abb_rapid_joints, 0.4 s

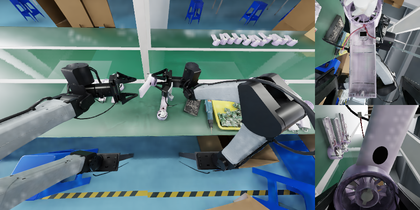R joints 24 115 61 48 -58 -93, 387 17 182, 14 99 -5, 4 4 100, 64. L joints -9 77 42 11 66 -88, 300 108 229, 23 -96 -16, 36 -7 93, 76. Camera 51 12 545, 46 -2 -89, -1 -100 2
T_ROB_R: MoveAbsJ [23.8,114.6,61.3,47.7,-58.2,-92.8], vmax, fine, tool0;
T_ROB_R: g_MoveTo 64.3;
T_ROB_L: MoveAbsJ [-9.2,76.6,42.2,11.4,65.7,-88.3], vmax, fine, tool0;
T_ROB_L: g_MoveTo 75.8;

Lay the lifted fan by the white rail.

T_ROB_R: MoveAbsJ [23.7,114.2,61.6,47.6,-58.1,-92.9], vmax, fine, tool0;
T_ROB_R: g_MoveTo 59.8;
T_ROB_L: MoveAbsJ [-9.2,76.6,42.1,11.4,65.7,-88.3], vmax, fine, tool0;
T_ROB_L: g_MoveTo 76.3;
